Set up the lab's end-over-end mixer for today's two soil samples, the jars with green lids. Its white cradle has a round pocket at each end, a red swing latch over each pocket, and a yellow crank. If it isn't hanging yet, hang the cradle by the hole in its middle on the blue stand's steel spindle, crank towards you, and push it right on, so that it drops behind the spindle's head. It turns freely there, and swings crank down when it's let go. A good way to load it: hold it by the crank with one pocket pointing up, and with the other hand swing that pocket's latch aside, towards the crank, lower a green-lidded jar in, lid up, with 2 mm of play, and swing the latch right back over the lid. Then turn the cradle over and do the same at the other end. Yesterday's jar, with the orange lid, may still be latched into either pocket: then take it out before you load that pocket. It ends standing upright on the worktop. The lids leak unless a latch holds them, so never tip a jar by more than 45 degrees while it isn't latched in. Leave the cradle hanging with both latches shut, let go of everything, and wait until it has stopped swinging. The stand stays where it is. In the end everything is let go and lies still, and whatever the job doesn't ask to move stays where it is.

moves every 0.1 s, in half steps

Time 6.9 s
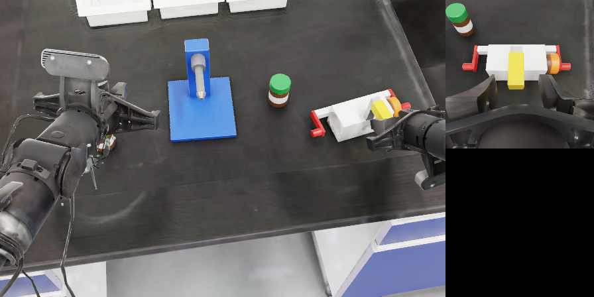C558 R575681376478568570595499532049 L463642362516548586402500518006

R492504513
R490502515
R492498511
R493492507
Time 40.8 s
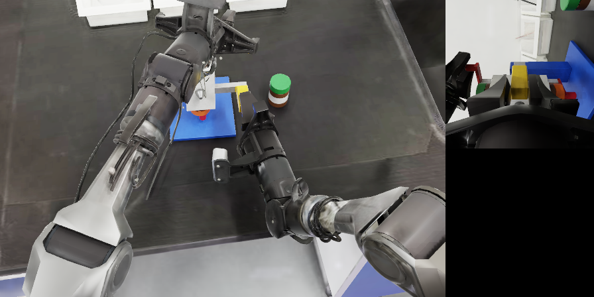C558 R511675382469501595500600499019 L501648407531532590406499533021

L500506500498500500495
L500506500498500500495
L498504500498500500495
L498504500500500500495
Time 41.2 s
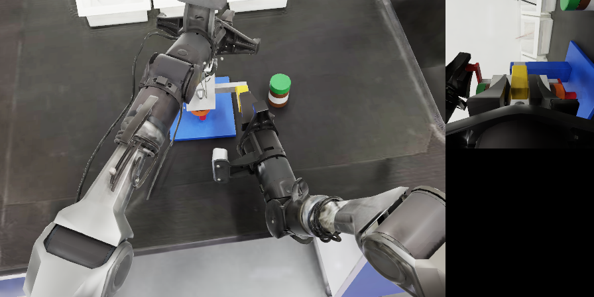C558 R511675382469501595500600499019 L502648407531532589406499533014

L496504501500500500495
L496504501500500500495
L496502501498500500495
L498502500498500500495
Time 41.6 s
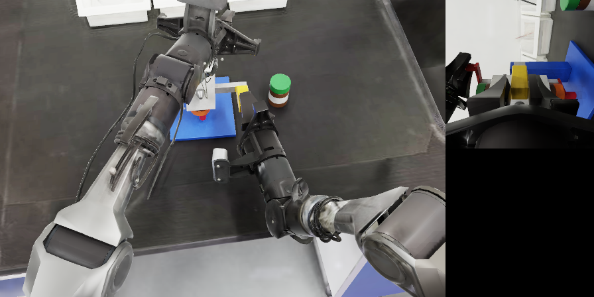C558 R511675382469501595500600499019 L502648407532532589406499534012

L498504500498500500509
hold
hold
hold
L501502494502500500500
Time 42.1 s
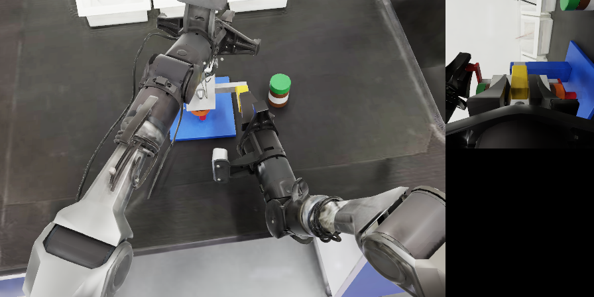C558 R511675382469501595500600499019 L502648407532532589406499534013

L502502488504502499500
L501502480500502500500
L500504474494502503500
L494508467491500505500
